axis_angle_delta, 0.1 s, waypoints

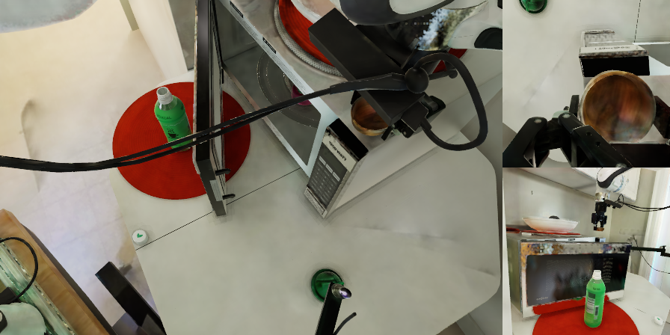R 642 -295 341, 3 -1 -100, 34 94 0, 64. Camera 310 -344 737, 34 30 -89, 64 -77 -1

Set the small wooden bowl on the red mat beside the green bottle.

position: -2.3 4.0 0.9; rotation: 0.14 0.99 -0.06 1.9; gripper: 2.4
